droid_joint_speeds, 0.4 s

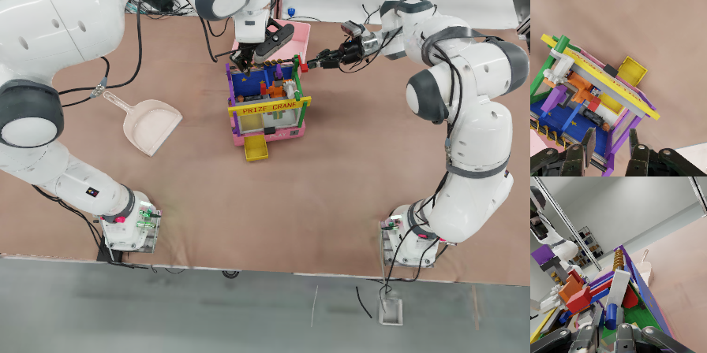R joints 44 33 -36 -109 95 80 -107, 508 -123 261, -30 94 -16, 85 18 -50, 14. L joints -26 3 -29 -96 2 98 78, 351 74 418, -1 2 -100, -75 66 2, 36. Camera -207 10 1090, 32 1 -95, 5 -100 1

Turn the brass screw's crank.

[-0.05, 0.09, 0.03, 0.11, 0.03, -0.02, 0.02, 0.99, 0.03, -0.01, -0.03, -0.02, 0.01, 0.00, 0.70, 0.57]
